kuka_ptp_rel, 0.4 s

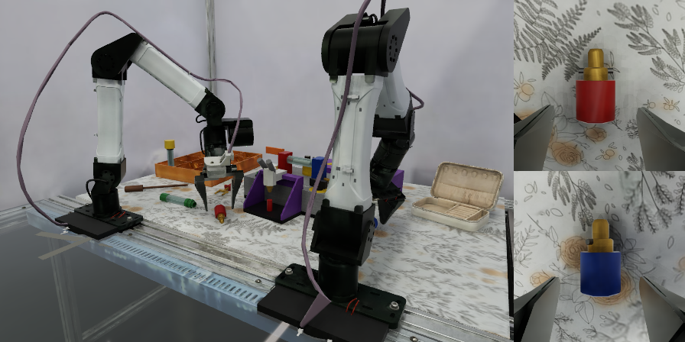R joints -1 94 52 -37 -21 -58, 295 -277 31, 22 36 -91, 86 -51 0, 63. L joints -47 97 58 -50 27 89, 167 73 36, -29 -31 -91, -71 71 -2, 65. Camera -482 -471 350, 81 53 -26, 55 -84 -1

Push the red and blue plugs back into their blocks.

R: PTP_REL {A1 0.06, A2 0.68, A3 -0.78, A4 1.45, A5 0.01, A6 0.06}
R: GRIP(62.1)
L: PTP_REL {A1 0.00, A2 0.70, A3 -0.89, A4 1.57, A5 0.01, A6 -0.03}
L: GRIP(62.5)
